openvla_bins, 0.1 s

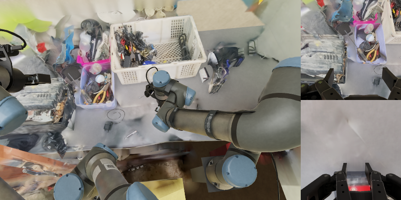R 80 49 1006, 11 46 88, 55 -76 33, 36. L -412 -64 633, -2 -5 100, 99 -13 2, 87. Camera 952, -2 -42 -91

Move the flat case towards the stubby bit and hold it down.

128 129 128 128 128 128 106 128 128 128 128 128 128 253
